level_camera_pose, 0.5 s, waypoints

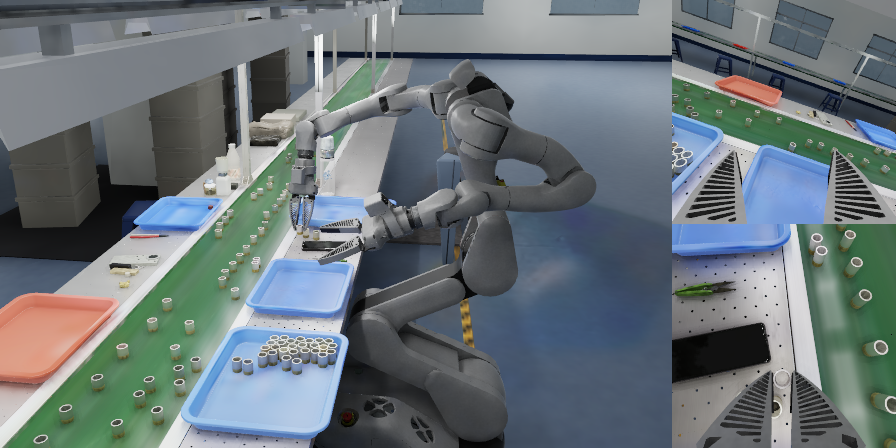R -127 768 2075, -8 94 -33, -97 0 23, 23. L -34 618 1537, -93 35 13, 2 -31 95, 118. Camera 819, 0 34 94, 100 0 0
R468692769492594467403500523023 L492655634407535513502469595118

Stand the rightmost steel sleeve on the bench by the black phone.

R468696769492594467403499523019
